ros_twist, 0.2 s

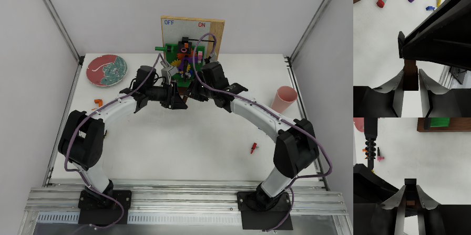R 378 -14 201, 63 46 -62, 3 -82 -58, 18. L 339 9 166, 22 -88 -42, -64 -45 62, 22. Camera -169 18 962, 49 2 -87, 1 -100 -1

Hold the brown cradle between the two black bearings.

right_twist: {linear: {x: 0.000, y: -0.005, z: 0.006}, angular: {x: 0.00, y: 0.00, z: 0.00}}
right_gripper: {position: 0.000}
left_twist: {linear: {x: 0.000, y: 0.000, z: 0.000}, angular: {x: 0.00, y: 0.00, z: 0.00}}
left_gripper: {position: 0.035}
